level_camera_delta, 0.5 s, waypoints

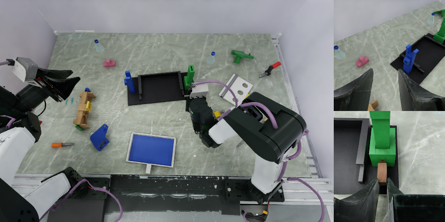R 103 691 373, -10 26 96, 99 -2 11, 11. L -302 490 334, 62 1 79, 79 -1 -62, 36. Camera 720, 0 92 39, 100 0 0

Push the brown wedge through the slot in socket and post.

R499486500501500501522 L541529441481487509499
